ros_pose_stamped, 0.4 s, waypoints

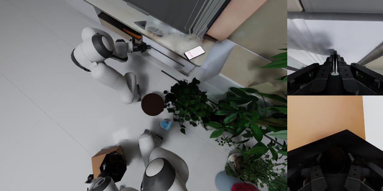R -354 -284 -3, 3 14 -99, 24 96 14, 48. L 306 603 101, 96 -27 -1, 2 2 100, 8. Camera 33 -1 825, 9 22 -97, 94 -33 1
right_pose: {position: {x: -0.3538, y: -0.2844, z: -0.0030}, orientation: {x: 0.124, y: 0.990, z: 0.072, w: 0.007}}
right_gripper: {position: 0.0482}
left_pose: {position: {x: 0.3059, y: 0.6032, z: 0.1008}, orientation: {x: 0.561, y: 0.438, z: 0.418, w: 0.564}}
left_gripper: {position: 0.0076}

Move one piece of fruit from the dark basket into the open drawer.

right_pose: {position: {x: -0.3534, y: -0.2852, z: 0.0036}, orientation: {x: 0.124, y: 0.989, z: 0.075, w: 0.012}}
right_gripper: {position: 0.0432}
left_pose: {position: {x: 0.2603, y: 0.5658, z: 0.1000}, orientation: {x: 0.565, y: 0.438, z: 0.413, w: 0.564}}
left_gripper: {position: 0.0001}
